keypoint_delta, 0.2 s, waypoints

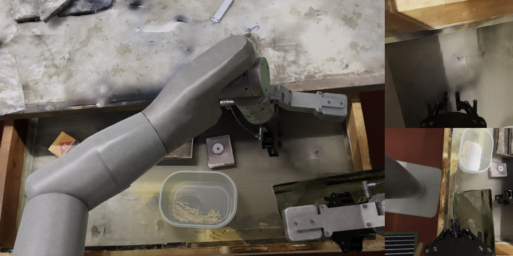R 106 708 110, -43 90 6, -9 -11 99, 2. L 46 824 310, 25 97 -4, -13 -1 -99, 17. Camera 845, -15 91 38, 99 16 0

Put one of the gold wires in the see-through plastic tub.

R500500500500500505501501496 L498502504500500505499500496
